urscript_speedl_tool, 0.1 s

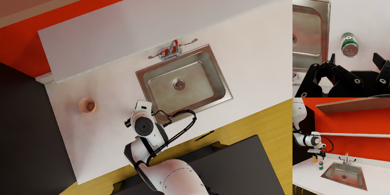R -39 1158 71, -10 98 15, -86 -1 -50, 88. Camera 1414, 0 99 14, 100 0 0

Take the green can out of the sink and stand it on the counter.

speedl(in_tool([0.000, 0.000, 0.004, 0.00, 0.03, -0.01]), a=5)
rq_move(0)
